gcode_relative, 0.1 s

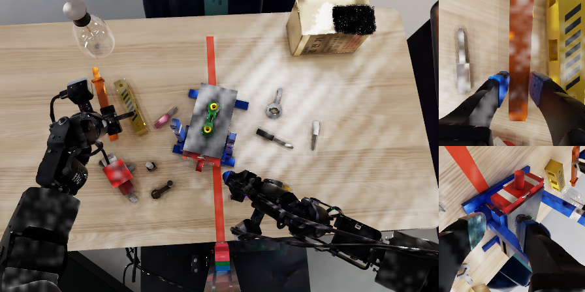R 230 -33 90, 47 60 -65, 20 64 74, 28. L 387 250 44, 41 3 -91, 25 -96 8, 20. Camera 154 1 750, 22 -2 -98, -5 -100 1

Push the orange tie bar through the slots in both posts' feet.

T1 G91 G1 X-0.5 Y-13.6 Z6.2 A1.0 B1.1 C0.7 S28.2
T2 G91 G1 X-1.2 Y-3.2 Z2.6 A-1.6 B-1.2 C-1.2 S0.0
